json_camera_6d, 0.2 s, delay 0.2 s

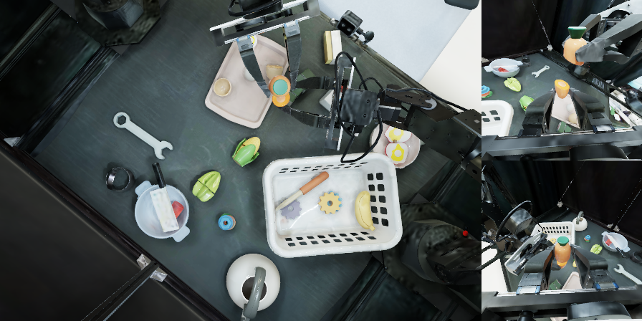R 59 -113 473, 27 91 32, -96 24 15, 29. L 81 -112 556, -95 -18 26, 11 -96 -26, 26. Camera 757, 0 -8 -100
{"right": {"position": [0.059, -0.113, 0.473], "rotation": [-0.058, 0.348, -0.936, -0.961, 0.236, 0.148], "gripper": 0.029}, "left": {"position": [0.081, -0.112, 0.556], "rotation": [-0.299, 0.219, -0.929, 0.111, -0.959, -0.262], "gripper": 0.026}}

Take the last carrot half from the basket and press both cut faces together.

{"right": {"position": [0.059, -0.113, 0.473], "rotation": [-0.060, 0.349, -0.935, -0.960, 0.236, 0.149], "gripper": 0.000}, "left": {"position": [0.073, -0.112, 0.548], "rotation": [-0.273, 0.227, -0.935, 0.111, -0.958, -0.265], "gripper": 0.000}}
